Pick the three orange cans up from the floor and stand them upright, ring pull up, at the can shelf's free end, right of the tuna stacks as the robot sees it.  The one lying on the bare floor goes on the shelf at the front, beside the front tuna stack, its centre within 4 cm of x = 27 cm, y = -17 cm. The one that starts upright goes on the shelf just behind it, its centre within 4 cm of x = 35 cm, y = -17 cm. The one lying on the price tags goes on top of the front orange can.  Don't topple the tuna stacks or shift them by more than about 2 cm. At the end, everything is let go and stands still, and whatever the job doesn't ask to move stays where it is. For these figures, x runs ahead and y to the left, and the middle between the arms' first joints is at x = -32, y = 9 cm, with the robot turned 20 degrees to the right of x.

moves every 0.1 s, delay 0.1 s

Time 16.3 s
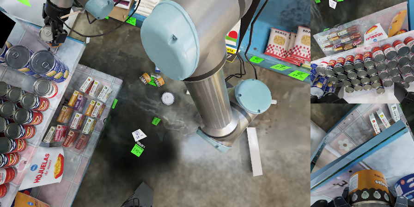C580 R394682342446577465551497414067 L397610212463588530437499422088

R487504497
R494503498
R498502499
hold
hold
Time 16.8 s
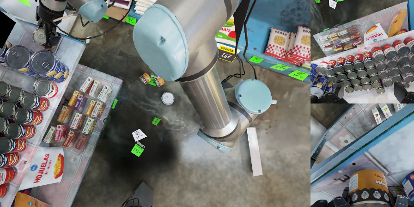C580 R389683341445576466551498414067 L397610212463588530437499422088

R502500500
R502500500
R502500500
hold
hold
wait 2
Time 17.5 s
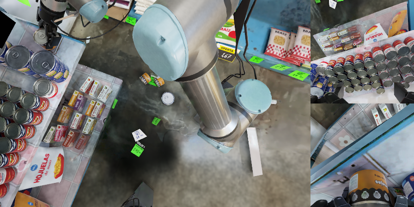C580 R390684341445576465551498414067 L397610212463588530437499422088

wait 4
R500501500
R500502500
R500503500
R500504500
R500505500
R500506500
R500507500
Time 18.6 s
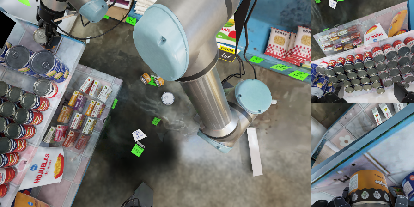C580 R390684341445576466551498414067 L397610212463588530437499422088

R500508500
R500508500
R500508500
R500507500
R500506499
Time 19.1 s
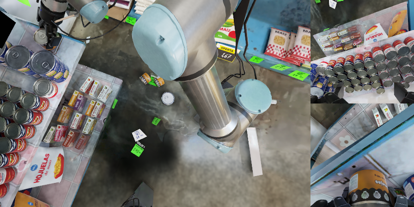C580 R389685341445576466551498414067 L397610212463588530437499422088

R501505499
R501505499
R501504499
R500503500
hold
